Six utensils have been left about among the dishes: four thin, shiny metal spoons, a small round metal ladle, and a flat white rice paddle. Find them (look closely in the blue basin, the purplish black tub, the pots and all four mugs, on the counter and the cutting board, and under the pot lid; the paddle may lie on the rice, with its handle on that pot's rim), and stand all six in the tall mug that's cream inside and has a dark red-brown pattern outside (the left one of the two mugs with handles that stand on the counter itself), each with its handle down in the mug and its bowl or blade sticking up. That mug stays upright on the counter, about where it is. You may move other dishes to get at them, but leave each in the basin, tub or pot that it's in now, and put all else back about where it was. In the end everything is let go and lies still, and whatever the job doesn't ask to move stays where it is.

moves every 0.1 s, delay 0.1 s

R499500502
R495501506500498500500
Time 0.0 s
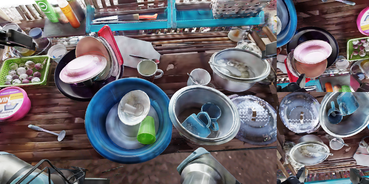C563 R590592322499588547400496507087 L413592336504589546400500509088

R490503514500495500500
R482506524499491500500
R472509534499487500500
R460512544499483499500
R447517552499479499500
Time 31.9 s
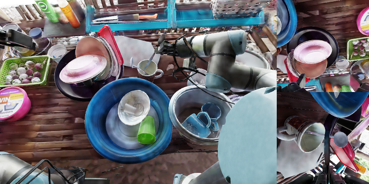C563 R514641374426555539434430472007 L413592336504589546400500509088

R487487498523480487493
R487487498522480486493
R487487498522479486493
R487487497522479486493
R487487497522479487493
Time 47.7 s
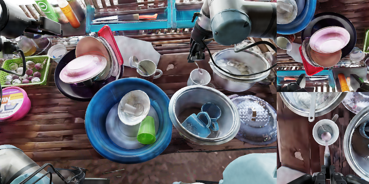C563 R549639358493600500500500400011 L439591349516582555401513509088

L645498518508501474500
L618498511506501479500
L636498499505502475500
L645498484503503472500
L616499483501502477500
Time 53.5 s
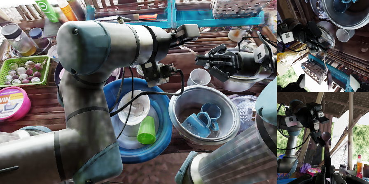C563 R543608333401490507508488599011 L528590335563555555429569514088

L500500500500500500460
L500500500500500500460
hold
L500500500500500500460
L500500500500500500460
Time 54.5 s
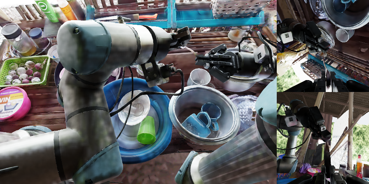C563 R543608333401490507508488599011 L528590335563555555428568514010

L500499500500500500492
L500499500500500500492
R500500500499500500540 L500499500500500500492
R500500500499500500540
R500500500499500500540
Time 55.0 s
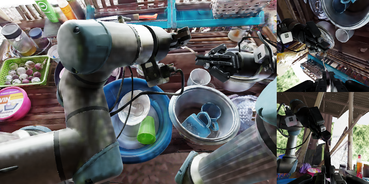C563 R543608333401490507508488599011 L528590335563556554428568514009

R500500500499500500540
R500500500500500500540
R500500500500500500540
R500500500500500500527
R500500500500500500524
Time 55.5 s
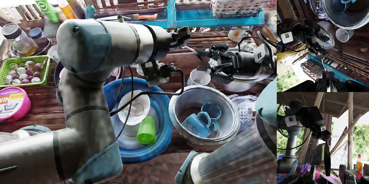C563 R543608333401490507508489599054 L528590335563556554428568514008

R500500500500500500516
hold
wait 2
L499507504499498502493
L495523516497493508493
L487546532494486516493
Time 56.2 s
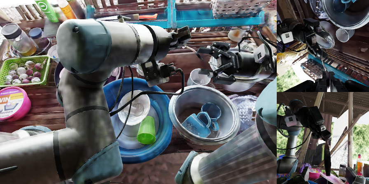C563 R543608333401490507508489599074 L528590335563556555428568514008

L475569549491477525493
L461587562489470533493
L446596568489466539493
L454575554492473532493
L446571551493473534493
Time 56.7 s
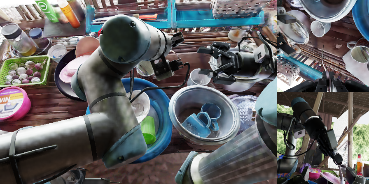C563 R543608333401490507508489599074 L520611349532573560412547490008

L443563546495475533493
L443555541496476532493
L451543533497481526493
L466528522499487518493
L479516513499492511493
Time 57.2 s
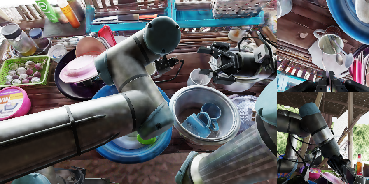C563 R543608333401490507508489599074 L505629363491580559408515465008

L489508507500496506493
L494504503500498503493
L497502502
L498501501
hold
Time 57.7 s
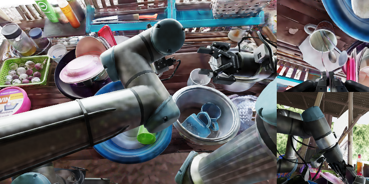C563 R543608333401490507508489599074 L501632365482579558409509460008

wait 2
L500507501
L500513501
L500518501499500500493
L500520501
L500521501
L500523500
L500524500
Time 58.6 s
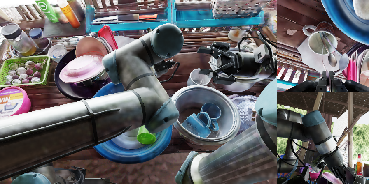C563 R543608333401490507508489599074 L501637366482580558409508460008

L500525500
L500525500
L500525499
L500524499
L500524499
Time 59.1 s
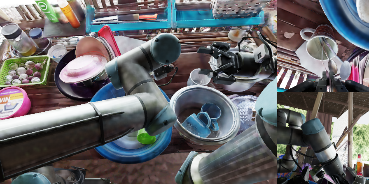C563 R543608333401490507508489599074 L501645366482580557409508460008

L500524499
L500524499
L500525499
L500525500
L501526500
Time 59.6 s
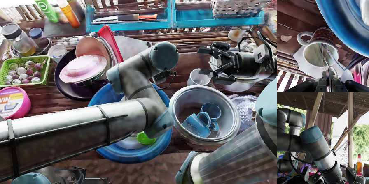C563 R543608333401490507508489599074 L501651366482580557409508460008

L500521500
L500521499
L500521499
L500521499
L500516499
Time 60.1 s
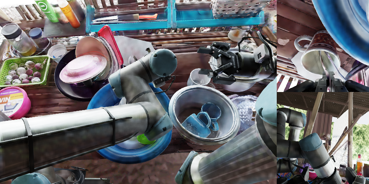C563 R543608333401490507508489599074 L501657366482580557409508460008

L500511499
L500507499500501500521
L500504499500501500521
L500502499500501500521
L500501500499501500521
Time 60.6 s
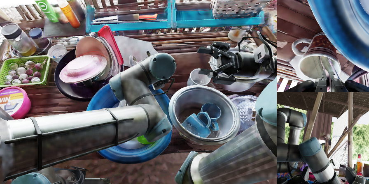C563 R543608333401490507508489599074 L501661366482580558409508460012

L501500500499500500512
hold
hold
hold
hold
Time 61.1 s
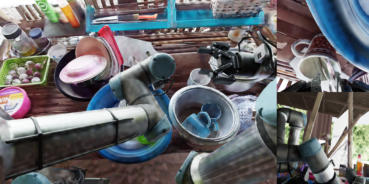C563 R543608333401490507508489599074 L501661366482580557408508460029

hold
hold
hold
L500489497
L501479495
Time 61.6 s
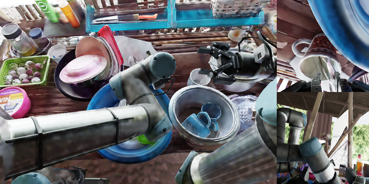C563 R543608333401490507508489599074 L501661366482580557409508460029

L502459491
L503442488
L500431489501501500540
L497425491501501500540
L494433494501501500540
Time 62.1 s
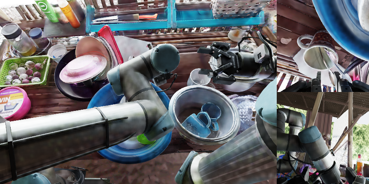C563 R543608333401490507508489599074 L501649363482580557409508460029

L493443496501500500540
L494461498500500500535
L496475499500500500521
L498486499500500500507
L499493500500500500507
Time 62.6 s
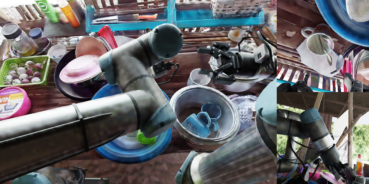C563 R543608333401490507508489599074 L500633362482580557409508460071

L500496500
L500498500
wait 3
R499501498
R497504492501497497500
R494510482503493494500
R492518471504489489500
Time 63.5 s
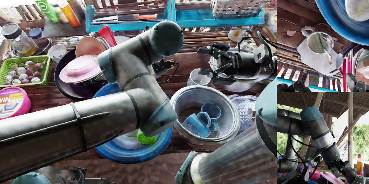C563 R543608333401490506507489599074 L499632362482580557409508460076

R490527460505484483500
R492537452506481477500
R496547448506479471500
R503556448506479465500
R511563451506480460500
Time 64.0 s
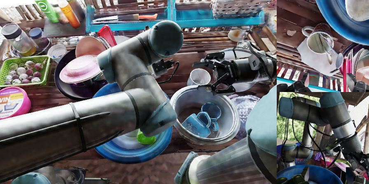C563 R540618319402512487486484598074 L499632362482580557409508460076

R521568457506483455500
R532568466506487452500
R541565475507491450500
R548559485507495450500
R552550494508499452500
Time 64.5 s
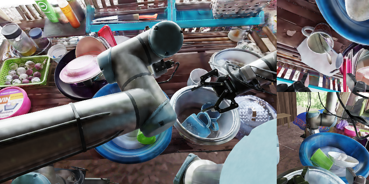C563 R546636308418552475465490593074 L499632362482580557409508460076

R553540501508502455500
R550529505508504461500
R543520507507505468500
R532513506506505476500
R521507504504503485500
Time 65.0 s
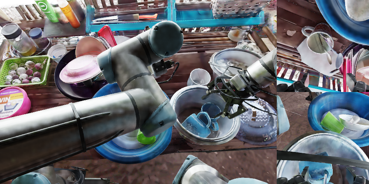C563 R561648308449584481464499593074 L499632362482580557409508460076

R512504503503502491500
R506502501501501495500
R503501501
hold
hold
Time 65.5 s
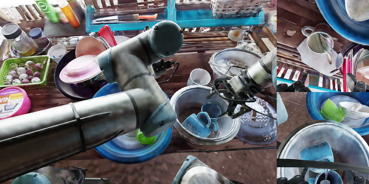C563 R565649308457589484466500594074 L499632362482580557409508460076

hold
hold
R499506500501500500460
R497511499501500500460
R495517498501500500460
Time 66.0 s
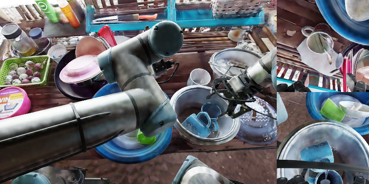C563 R565650308458589485466500594074 L499632362482580557409508460076

R493521498
R494517498500500500466
R493517498500500500480
R492518497500500501493
R491520497500500501493
